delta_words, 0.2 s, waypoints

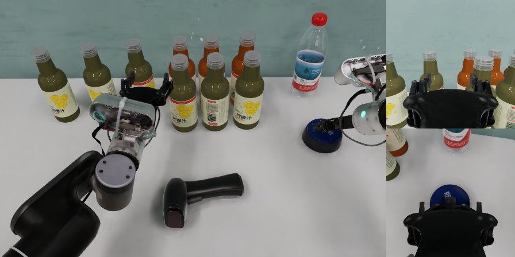R 279 528 489, -10 77 63, 99 0 15, 0. L -112 419 531, 12 -2 99, 99 0 -12, 66. Camera 588, -3 73 68, 100 4 0

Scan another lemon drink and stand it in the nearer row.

R right 0 tipaway 0 L left 15 down 6 away 9 tipnear 1 ccw 1 open 1
